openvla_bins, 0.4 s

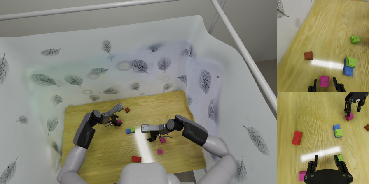R 67 289 1111, -51 42 75, -3 -88 48, 49. L -143 208 1223, 47 21 86, 47 77 -44, 51. Camera 1225, -2 -48 -88

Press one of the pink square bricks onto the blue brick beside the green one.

128 128 128 128 128 128 182 127 136 142 128 128 127 182
